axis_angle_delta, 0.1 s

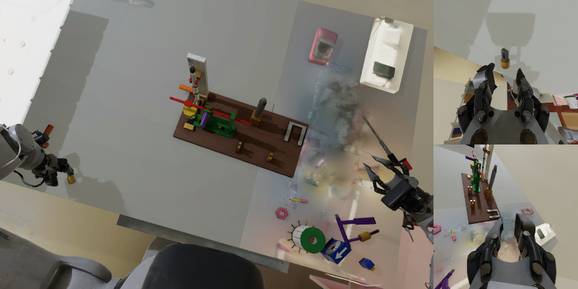R 462 -356 270, 55 81 -22, 79 -42 45, 24. L 214 527 54, -18 -17 -97, 66 -75 1, 43. Camera 242 4 1031, 21 6 -98, 26 -97 0

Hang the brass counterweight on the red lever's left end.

right position: 0.0 0.0 0.0; rotation: -0.93 0.20 -0.30 0.1; gripper: 2.5
left position: -0.6 -0.3 -1.4; rotation: 0.14 0.58 0.80 0.6; gripper: 4.0
